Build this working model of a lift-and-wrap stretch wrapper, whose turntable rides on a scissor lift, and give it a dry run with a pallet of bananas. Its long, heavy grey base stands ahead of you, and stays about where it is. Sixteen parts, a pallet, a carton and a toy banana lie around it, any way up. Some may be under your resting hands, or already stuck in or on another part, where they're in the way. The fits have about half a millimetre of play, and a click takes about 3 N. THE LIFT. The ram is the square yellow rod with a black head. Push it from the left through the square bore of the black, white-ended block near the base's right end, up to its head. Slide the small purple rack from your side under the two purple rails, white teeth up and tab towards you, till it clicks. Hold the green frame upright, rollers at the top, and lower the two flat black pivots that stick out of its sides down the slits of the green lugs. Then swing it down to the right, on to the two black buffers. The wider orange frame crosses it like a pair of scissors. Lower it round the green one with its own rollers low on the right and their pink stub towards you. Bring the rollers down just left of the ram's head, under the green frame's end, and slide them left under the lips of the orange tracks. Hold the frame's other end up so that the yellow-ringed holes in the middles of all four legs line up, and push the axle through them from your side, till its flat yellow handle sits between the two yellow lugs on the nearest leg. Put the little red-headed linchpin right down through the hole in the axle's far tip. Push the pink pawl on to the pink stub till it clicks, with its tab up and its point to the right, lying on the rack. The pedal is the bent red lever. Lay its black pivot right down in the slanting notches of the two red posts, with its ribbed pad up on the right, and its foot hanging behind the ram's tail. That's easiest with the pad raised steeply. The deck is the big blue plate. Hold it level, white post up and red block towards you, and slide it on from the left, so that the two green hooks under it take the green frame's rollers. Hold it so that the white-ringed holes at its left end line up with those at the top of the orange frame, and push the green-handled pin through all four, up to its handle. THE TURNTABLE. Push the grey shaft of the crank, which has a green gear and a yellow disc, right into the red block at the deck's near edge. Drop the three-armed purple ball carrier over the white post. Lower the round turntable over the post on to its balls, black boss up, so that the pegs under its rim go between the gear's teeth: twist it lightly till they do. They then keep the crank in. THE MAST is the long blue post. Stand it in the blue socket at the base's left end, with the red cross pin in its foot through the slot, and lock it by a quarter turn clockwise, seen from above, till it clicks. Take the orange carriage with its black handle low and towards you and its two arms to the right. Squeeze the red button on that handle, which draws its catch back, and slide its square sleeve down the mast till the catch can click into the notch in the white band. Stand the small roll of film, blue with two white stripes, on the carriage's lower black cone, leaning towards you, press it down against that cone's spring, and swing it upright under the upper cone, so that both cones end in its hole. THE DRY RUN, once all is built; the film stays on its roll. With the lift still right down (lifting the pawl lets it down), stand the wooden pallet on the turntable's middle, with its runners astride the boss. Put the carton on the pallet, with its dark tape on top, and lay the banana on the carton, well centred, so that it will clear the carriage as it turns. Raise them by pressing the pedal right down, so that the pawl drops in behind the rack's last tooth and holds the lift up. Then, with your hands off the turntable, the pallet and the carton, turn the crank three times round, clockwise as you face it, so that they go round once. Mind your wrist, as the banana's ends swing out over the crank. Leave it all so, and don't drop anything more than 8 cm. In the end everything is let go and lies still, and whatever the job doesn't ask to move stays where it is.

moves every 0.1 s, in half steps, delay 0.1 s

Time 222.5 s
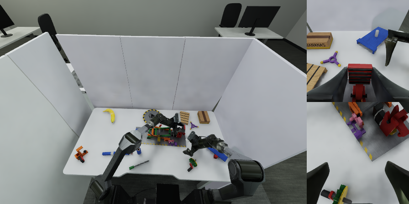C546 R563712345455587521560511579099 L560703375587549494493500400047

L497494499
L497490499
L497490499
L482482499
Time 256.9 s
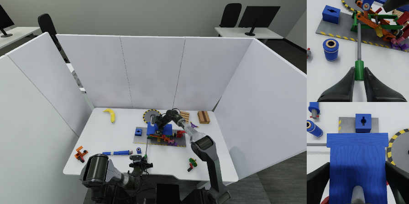C546 R501703377453588503506499600091 L489715328525561575595471491015

R458528528
R480514513
R491496510
R495484509
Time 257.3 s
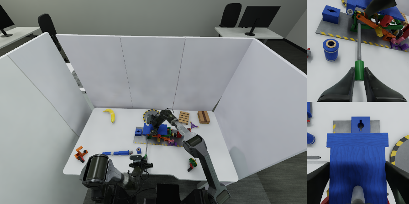C546 R497710379454589500506503600091 L489715328525561575595471491015

R497478508
R497480508
R497480508
R496482506
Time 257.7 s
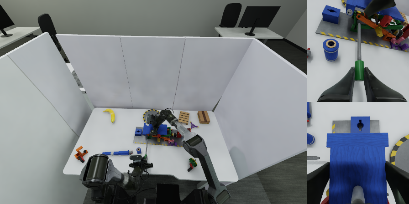C546 R497710380454589500506503600091 L489715328525561575595471491015

R497486503
R498488501
R498490501
R499492503
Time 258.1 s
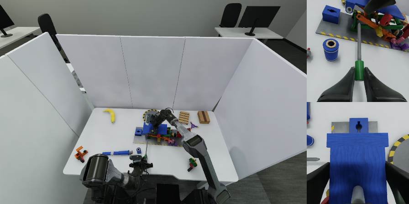C546 R496708380453588501507502600091 L489715328525561575595471491015

R500494500
hold
hold
hold
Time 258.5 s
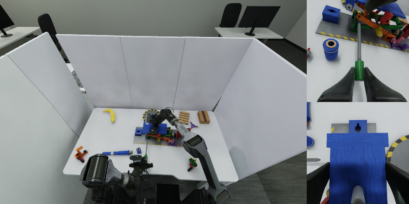C546 R496707380453588502507501600091 L489715328525561575595471491015

R502506499
R502506499
R502504499
R500504500
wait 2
R501508502
R503512501
R502516504
R502520504
R501520506
